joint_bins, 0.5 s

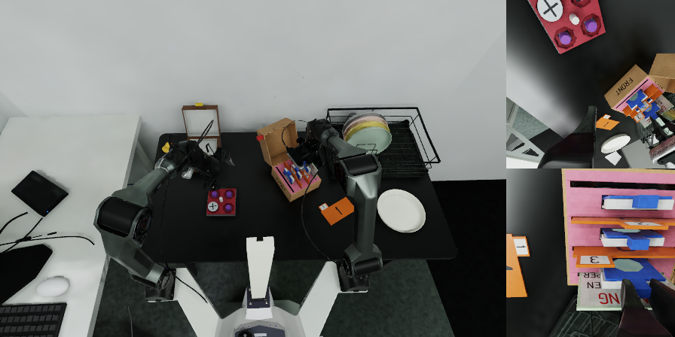R joints 12 123 -88 1 56 -108, 417 -216 126, 3 2 -100, 89 46 4, 16. L joints -22 95 -65 -27 49 -74, 312 90 238, 14 -44 -89, 87 -37 32, 77. Camera -167 10 1078, 51 -2 -86, -5 -100 -1

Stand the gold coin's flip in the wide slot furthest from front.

129 135 125 126 127 130 0 128 128 128 128 128 128 199
